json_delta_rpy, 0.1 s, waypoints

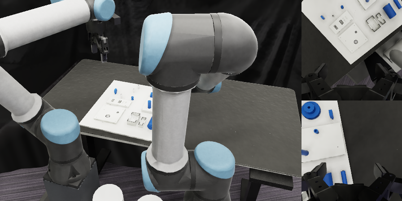R 358 -42 127, 35 -11 -93, -22 -97 3, 85. L 328 256 304, -2 1 -100, -66 -75 0, 85. Camera -619 -251 840, 78 24 -58, 30 -95 0

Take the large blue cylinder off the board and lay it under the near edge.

{"right": {"position": {"x": -65.3, "y": 60.9, "z": -43.6}, "rotation": {"roll": -0.2, "pitch": -3.8, "yaw": 6.5}}, "left": {"position": {"x": -0.1, "y": 0.0, "z": -0.1}}}
